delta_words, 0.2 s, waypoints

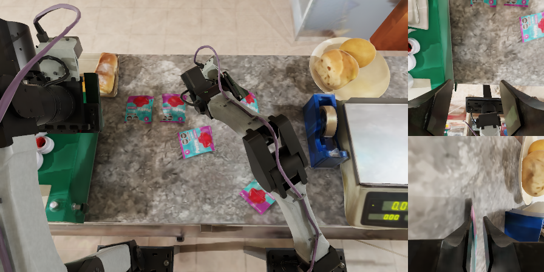R 124 753 444, 61 46 65, 59 -80 1, 14. L -240 470 218, -2 86 51, 100 2 0, 63. Camera 800, 0 93 36, 100 1 0

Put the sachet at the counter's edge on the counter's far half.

R left 4 down 10 near 1 tipaway 0 open 9 L right 0 tipaway 0 open 1
